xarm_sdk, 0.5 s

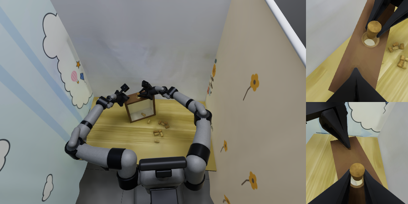R 549 105 291, 7 91 -41, 100 -8 1, 20. L 531 188 281, 44 -57 -70, -81 -59 -2, 0. Camera -145 33 1277, 54 -2 -84, -6 -100 -2
right.set_servo_cartesian([549.4, 104.7, 291.0, 178.4, -65.7, 87.1])
right.set_gripper_position(189)
left.set_servo_cartesian([530.9, 187.7, 281.0, -178.0, -45.9, -55.1])
left.set_gripper_position(0)

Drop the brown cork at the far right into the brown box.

right.set_servo_cartesian([549.1, 105.3, 279.6, 178.4, -65.9, 87.1])
right.set_gripper_position(358)
left.set_servo_cartesian([525.1, 186.7, 272.1, -180.0, -44.8, -53.8])
